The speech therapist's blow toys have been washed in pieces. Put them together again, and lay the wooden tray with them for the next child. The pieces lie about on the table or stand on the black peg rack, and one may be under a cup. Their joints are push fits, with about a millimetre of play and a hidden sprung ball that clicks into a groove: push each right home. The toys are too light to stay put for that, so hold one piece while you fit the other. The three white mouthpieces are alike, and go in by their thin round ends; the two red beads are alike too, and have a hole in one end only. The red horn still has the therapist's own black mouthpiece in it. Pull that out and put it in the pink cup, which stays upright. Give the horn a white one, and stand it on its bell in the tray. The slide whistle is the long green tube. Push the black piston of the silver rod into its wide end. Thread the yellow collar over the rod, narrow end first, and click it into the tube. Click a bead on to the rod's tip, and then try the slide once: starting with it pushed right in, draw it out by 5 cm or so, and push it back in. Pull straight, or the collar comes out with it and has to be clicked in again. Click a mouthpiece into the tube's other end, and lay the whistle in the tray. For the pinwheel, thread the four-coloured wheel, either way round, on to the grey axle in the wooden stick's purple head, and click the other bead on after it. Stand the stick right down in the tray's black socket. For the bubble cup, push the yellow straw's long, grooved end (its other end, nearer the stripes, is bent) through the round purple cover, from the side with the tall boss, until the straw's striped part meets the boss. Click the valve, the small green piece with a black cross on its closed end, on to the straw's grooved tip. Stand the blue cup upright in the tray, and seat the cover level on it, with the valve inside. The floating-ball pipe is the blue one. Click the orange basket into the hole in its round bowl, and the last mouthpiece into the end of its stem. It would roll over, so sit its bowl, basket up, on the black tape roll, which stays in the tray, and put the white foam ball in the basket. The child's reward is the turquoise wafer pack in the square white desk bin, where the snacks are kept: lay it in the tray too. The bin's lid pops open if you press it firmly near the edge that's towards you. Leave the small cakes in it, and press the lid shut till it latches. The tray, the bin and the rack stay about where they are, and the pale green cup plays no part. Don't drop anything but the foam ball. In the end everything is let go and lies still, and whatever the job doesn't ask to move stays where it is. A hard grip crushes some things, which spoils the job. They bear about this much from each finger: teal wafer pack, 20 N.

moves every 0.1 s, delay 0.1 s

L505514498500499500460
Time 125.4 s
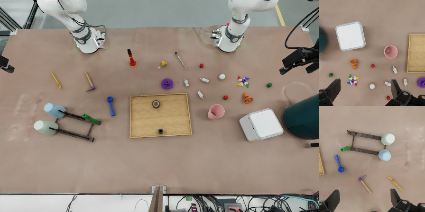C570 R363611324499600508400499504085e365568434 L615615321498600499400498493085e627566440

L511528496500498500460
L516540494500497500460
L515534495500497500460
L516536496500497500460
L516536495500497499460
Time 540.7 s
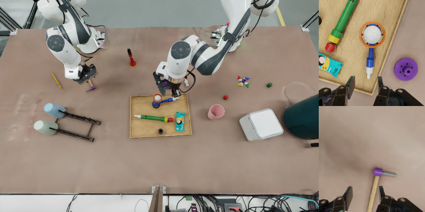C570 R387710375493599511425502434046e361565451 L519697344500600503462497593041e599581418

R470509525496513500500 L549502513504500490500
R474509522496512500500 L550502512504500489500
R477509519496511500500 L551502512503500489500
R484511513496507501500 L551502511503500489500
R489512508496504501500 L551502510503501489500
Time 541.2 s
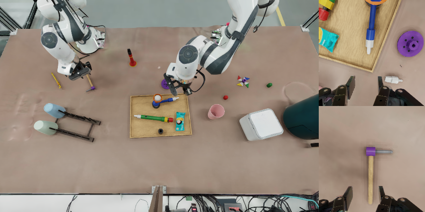C570 R377715384495599512415502447046e357565456 L537700350512599511460495592041e602578420

R494514504496502500500 L551501510503501488500
R496510501496501500500 L551501509502501488500
R495508500497500501500 L550500509502501488500
R495506498 L549500509502501489500
R495505497 L549500509502501489500
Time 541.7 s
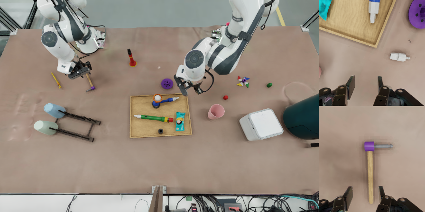C570 R376717386496599511414502449046e357565456 L555704355524596517459494591041e605576422

R495505497 L550500509502501489500
R495505497 L550500509502501489500
R495505497 L550500508503501489500
R495505497 L550500508503501488500
R495505497 L550500507502501488500
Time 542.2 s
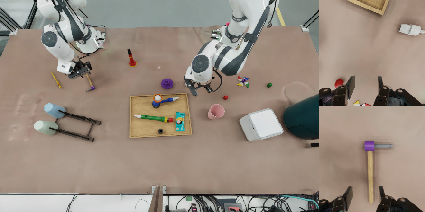C570 R375717386496599511414502449046e357565456 L573708360536591522458494591041e607575423

R496505498 L549500507502501489500
R497503499 L549500507502501489500
R499502499 L549500507502500489500
L549499506502501488500
L549499506502501488500
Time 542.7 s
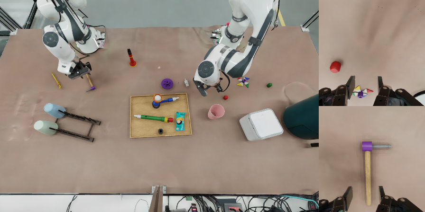C570 R374719386495599509414500449046e358565455 L591712365547584528457494590041e609575422

L548500505501501488500
L548501505501500488500
L548501505501500488500
L548502505501500488500
L548503504501500487500
